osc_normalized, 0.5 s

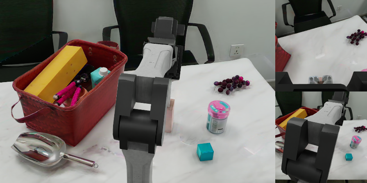R 332 -277 200, 59 -49 -64, -64 -77 0, 37. Camera -408 224 821, 70 -38 -60, -48 -88 0

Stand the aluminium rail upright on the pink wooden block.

[-0.003, -0.002, 0.015, -0.006, -0.004, -0.004, -0.78]
